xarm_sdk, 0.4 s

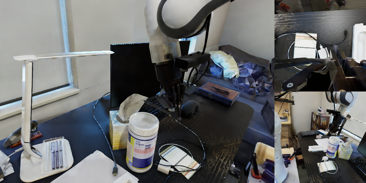R 399 87 269, -39 4 -92, 11 99 0, 9. Camera 238 546 575, 51 -73 -46, -79 -60 8
arm.set_servo_cartesian([399.5, 87.2, 269.1, -179.8, -22.9, 173.5])
arm.set_gripper_position(83)

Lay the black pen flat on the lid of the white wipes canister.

arm.set_servo_cartesian([435.9, 122.5, 254.3, -179.8, -19.9, 168.4])
arm.set_gripper_position(3)
